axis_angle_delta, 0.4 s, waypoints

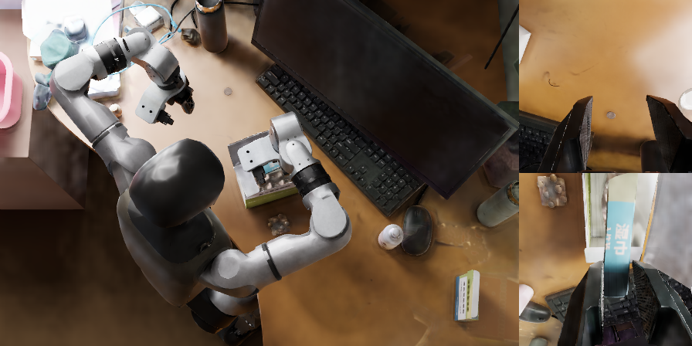R 246 -14 156, -1 -1 -100, 38 92 -1, 20. L 169 222 137, 1 -17 -99, -21 96 -17, 42. Camera -62 -281 1528, 18 20 -96, 74 -67 0

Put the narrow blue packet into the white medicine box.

right position: 0.2 0.0 0.2; rotation: 0.72 -0.12 -0.68 0.5; gripper: 0.8
left position: -6.5 11.1 -5.3; rotation: -0.02 0.43 0.90 35.3; gripper: 4.7
